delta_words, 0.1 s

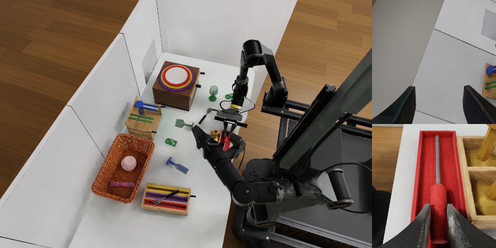R 205 1081 590, -25 56 -79, -95 0 30, 15. L 42 680 383, -53 2 85, 35 92 20, 46. Camera 1107, 0 85 52, 100 0 0

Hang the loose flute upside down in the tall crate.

R tipaway 0 open 13 L left 4 down 13 away 1 ccw 2 tipright 3 open 6
